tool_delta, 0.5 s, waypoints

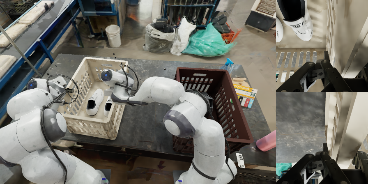R -148 845 719, 10 85 52, -98 0 19, 39. L -526 848 676, 10 83 55, -98 -1 19, 40. Camera 1112, -2 79 61, 100 2 0

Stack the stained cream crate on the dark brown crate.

R498502499500500500501 L498499498501499500500
